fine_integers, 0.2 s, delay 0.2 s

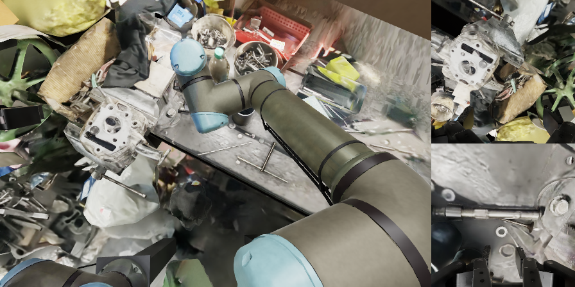R 585 33 84, 25 -3 -97, 9 100 0, 35. L 372 336 426, 49 0 -87, -2 100 -1, 87. Camera 194 15 815, 28 -4 -96, -4 -100 3
58510,3322,8429,1298,28802,-227,3485,37180,33606,42607,-287,26264,-100,8688

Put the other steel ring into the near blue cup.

58871,3188,5150,1303,28811,-232,3521,37181,33609,42610,-288,26263,-99,8760
